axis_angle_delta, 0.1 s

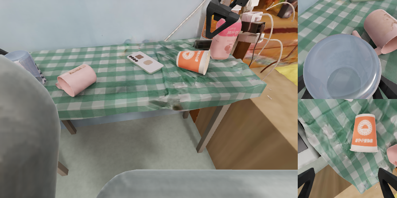R 470 -109 204, 24 14 -96, 89 -43 16, 89. L 457 463 82, 51 -71 -48, -82 -58 -1, 71. Base. Camera 64 60 345, 69 1 -72, 0 -100 0

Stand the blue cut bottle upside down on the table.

right position: 0.0 0.0 0.0; rotation: -0.50 -0.56 -0.66 0.1
left position: -0.1 0.1 -0.7; rotation: -0.34 0.94 0.09 0.4; gripper: 6.5
base: 0.0 0.0 0.0
